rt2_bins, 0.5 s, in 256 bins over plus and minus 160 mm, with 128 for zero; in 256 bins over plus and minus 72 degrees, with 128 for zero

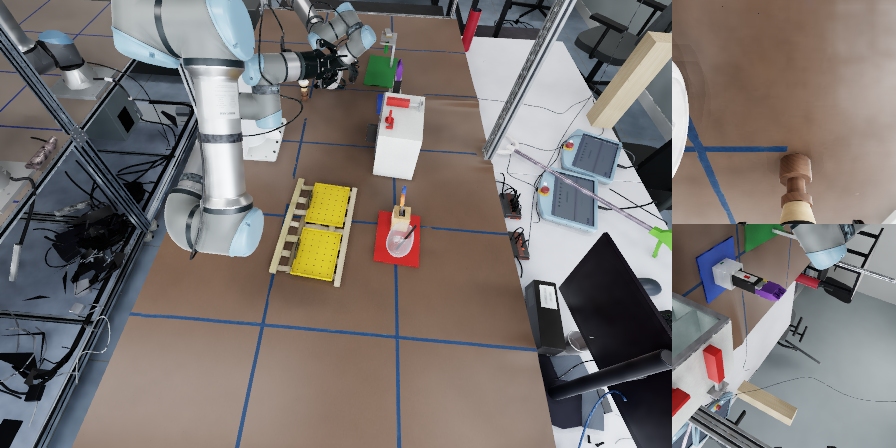R 375 -105 424, 77 60 -23, -8 45 89, 33. L 236 297 92, -71 0 -71, 0 -100 0, 72. Camera 422 -1125 1014, -3 57 -82, 100 8 1

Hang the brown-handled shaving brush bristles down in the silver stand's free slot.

0 128 128 128 128 128 128 159 116 128 109 128 128 128 98
